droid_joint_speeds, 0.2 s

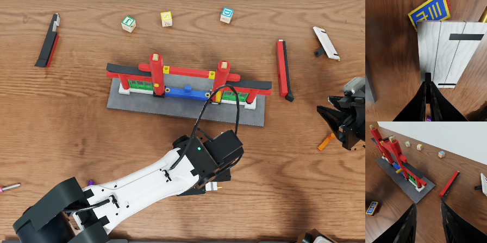R joints -32 73 53 -42 -57 -57, 307 -277 219, 67 56 -49, 64 -77 1, 34. L joints -57 97 63 -54 -10 29, 190 21 73, 16 8 -98, -98 -9 -17, 8. Camera 31 37 885, 33 -1 -94, 1 -100 1

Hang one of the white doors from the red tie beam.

[0.00, 0.00, 0.00, 0.00, 0.00, 0.00, 0.62, 0.13, -0.16, -0.18, 0.37, -0.04, -0.47, 1.00]
